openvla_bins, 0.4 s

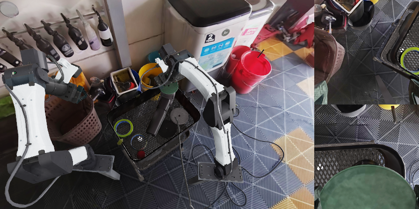R 50 -116 889, -16 25 95, 85 -46 26, 96. L -332 -53 689, 17 7 98, 92 36 -18, 83. Camera 861, 2 -48 -88

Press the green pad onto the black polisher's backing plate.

128 128 128 128 128 128 255 128 128 128 128 128 128 217
